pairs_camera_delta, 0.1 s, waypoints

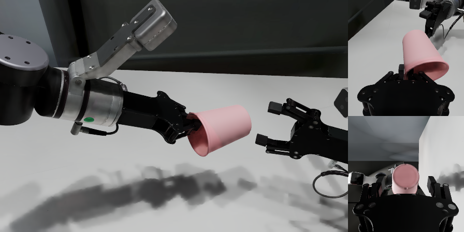R 151 15 437, -93 -28 22, -4 71 70, 66. L 32 9 436, 82 17 55, 31 67 -67, 7. Camera 483, 5 -71 -70

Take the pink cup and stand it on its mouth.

R: position x=+0 y=-1 z=+1 rotation rx=+0.2 ry=+0.8 rz=+0.1 | L: position x=-1 y=-1 z=+1 rotation rx=+0.1 ry=+0.0 rz=+0.2 grip=-7
